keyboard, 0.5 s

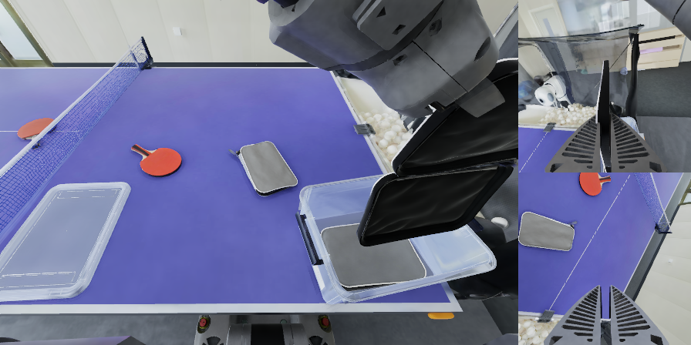R 106 77 617, -22 77 60, -48 -61 62, 14. L 226 111 202, 85 46 24, 18 17 -97, 14. Base. Head 0 48. Camera 650, 0 75 66, 100 0 0

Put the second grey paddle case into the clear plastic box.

L> d2 f41 s3 k1 x14
